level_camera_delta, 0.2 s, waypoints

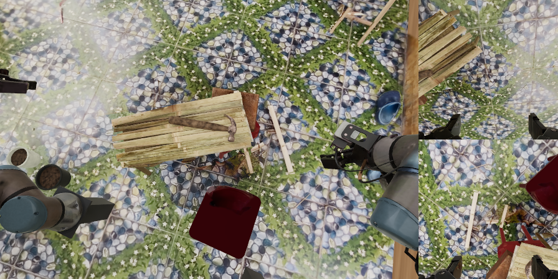R 365 606 133, -6 97 25, -92 5 -39, 88. L -519 526 321, 19 87 46, -92 -1 40, 87. Camera 959, 0 96 27, 100 0 0

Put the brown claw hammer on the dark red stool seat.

R423555585493467495500
